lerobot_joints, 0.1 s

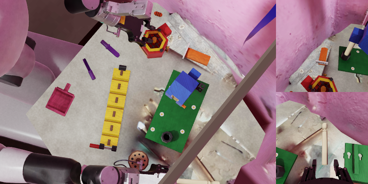R joints 13 14 -6 -97 10 60 7, 555 -210 74, 72 16 -67, 22 -98 1, 41. L joints 15 13 18 -134 -47 57 58, 373 189 111, 72 9 -69, 11 -99 -1, 33. Camera 459 -202 1343, -5 17 -98, 96 29 0
{"right_j1.pos": 13.3, "right_j2.pos": 14.4, "right_j3.pos": -6.1, "right_j4.pos": -97.3, "right_j5.pos": 10.1, "right_j6.pos": 59.7, "right_j7.pos": 6.6, "right_grip.pos": 58, "left_j1.pos": 14.6, "left_j2.pos": 12.5, "left_j3.pos": 18.5, "left_j4.pos": -133.8, "left_j5.pos": -47.3, "left_j6.pos": 57.4, "left_j7.pos": 58.3, "left_grip.pos": 48}

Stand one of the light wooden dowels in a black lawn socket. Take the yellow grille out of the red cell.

{"right_j1.pos": 15.3, "right_j2.pos": 14.2, "right_j3.pos": -6.8, "right_j4.pos": -95.2, "right_j5.pos": 10.0, "right_j6.pos": 61.0, "right_j7.pos": 6.6, "right_grip.pos": 58, "left_j1.pos": 15.1, "left_j2.pos": 11.8, "left_j3.pos": 19.5, "left_j4.pos": -134.2, "left_j5.pos": -47.3, "left_j6.pos": 57.4, "left_j7.pos": 60.1, "left_grip.pos": 46}
